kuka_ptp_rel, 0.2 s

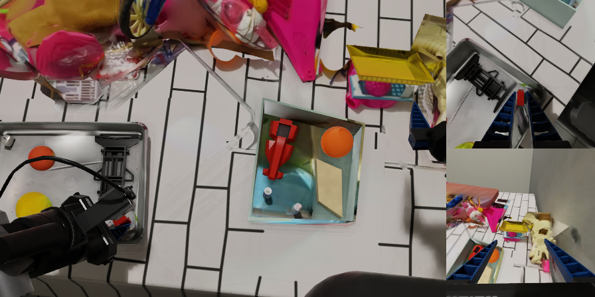R joints -5 -16 -4 -137 165 -78 93, 438 -230 236, 80 10 -59, 13 -99 1, 101. L joints -19 89 -70 -116 38 6 76, 245 281 43, 36 -41 -84, -76 -65 0, 21. Camera 125 85 1005, 27 3 -96, 10 -100 0

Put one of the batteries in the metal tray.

L: PTP_REL {A1 -0.06, A2 0.28, A3 0.08, A4 -0.26, A5 0.06, A6 0.04, A7 -0.10}
L: GRIP(26.0)
